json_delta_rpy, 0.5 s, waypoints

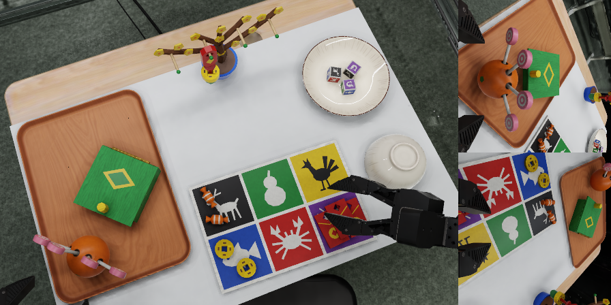R 272 -151 90, 27 67 -69, 96 -17 22, 42. L 129 320 90, 68 -29 -68, -39 -92 0, 95. Camera 150 39 877, 26 0 -96, -1 -100 0

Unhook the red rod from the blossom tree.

{"right": {"position": {"x": 4.4, "y": 8.5, "z": 15.6}, "rotation": {"roll": 12.2, "pitch": -2.1, "yaw": -16.6}}, "left": {"position": {"x": -0.1, "y": 0.2, "z": -0.1}, "rotation": {"roll": 0.0, "pitch": -0.1, "yaw": 0.0}}}
